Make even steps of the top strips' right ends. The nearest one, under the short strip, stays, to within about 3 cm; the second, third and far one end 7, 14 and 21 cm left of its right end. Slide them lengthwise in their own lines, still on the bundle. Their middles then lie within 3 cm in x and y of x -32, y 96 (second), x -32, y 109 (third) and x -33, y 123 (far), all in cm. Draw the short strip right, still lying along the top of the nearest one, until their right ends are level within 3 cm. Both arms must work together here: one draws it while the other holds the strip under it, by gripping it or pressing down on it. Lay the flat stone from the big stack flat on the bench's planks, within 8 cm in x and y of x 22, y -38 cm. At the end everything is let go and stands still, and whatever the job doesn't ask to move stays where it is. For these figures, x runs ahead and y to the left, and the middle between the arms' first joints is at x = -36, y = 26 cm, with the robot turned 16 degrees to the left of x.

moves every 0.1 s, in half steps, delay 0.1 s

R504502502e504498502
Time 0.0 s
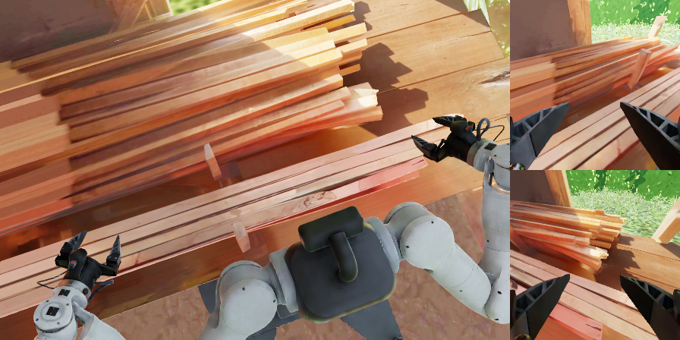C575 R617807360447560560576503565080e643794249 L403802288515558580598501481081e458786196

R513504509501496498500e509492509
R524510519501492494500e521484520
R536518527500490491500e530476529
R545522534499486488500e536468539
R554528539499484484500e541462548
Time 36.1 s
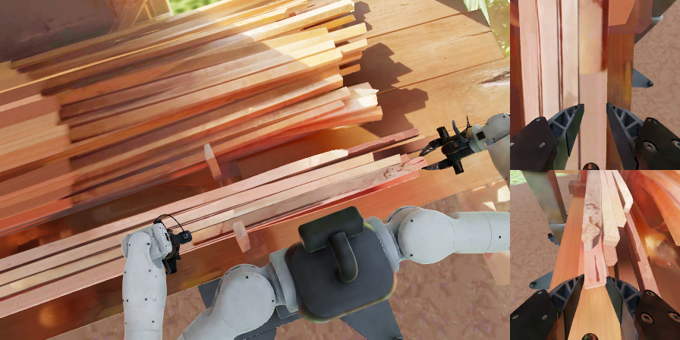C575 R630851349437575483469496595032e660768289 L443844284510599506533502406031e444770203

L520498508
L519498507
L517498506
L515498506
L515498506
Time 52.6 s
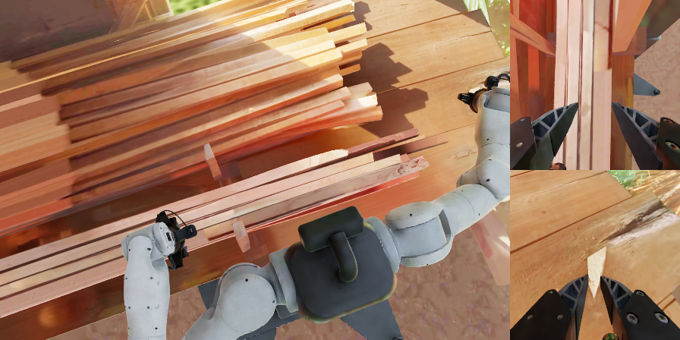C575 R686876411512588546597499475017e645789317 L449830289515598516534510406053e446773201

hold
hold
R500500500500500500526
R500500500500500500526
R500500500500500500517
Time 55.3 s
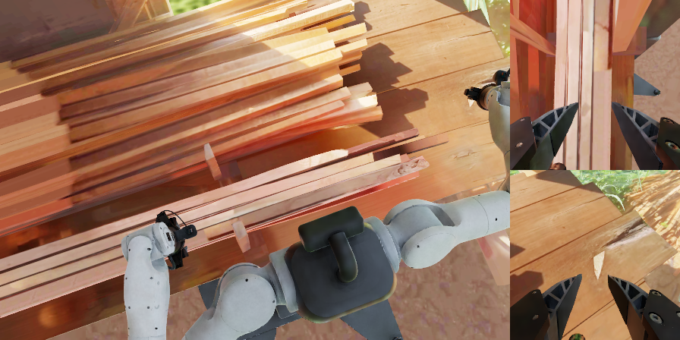C575 R682856406512588546597500475041e657769306 L449830289515598516534510406053e446773201

hold
hold
hold
hold
hold
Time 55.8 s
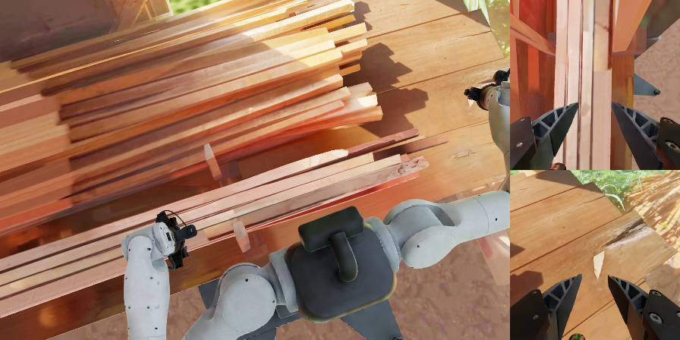C575 R682856406512588546597500475041e657769306 L449830289515598516534510406053e446773201

hold
hold
hold
hold
hold
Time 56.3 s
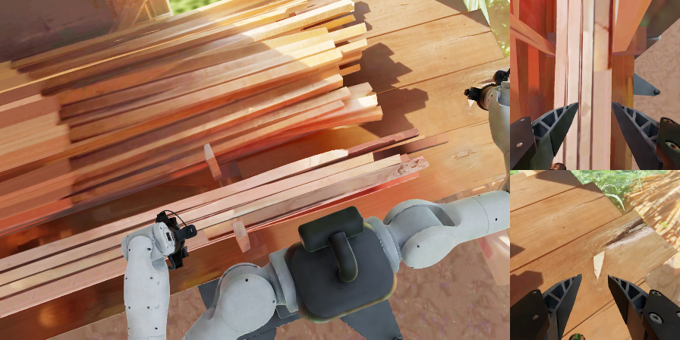C575 R682856406512588546597500475041e657769306 L449830289515598516534510406053e446773201

done
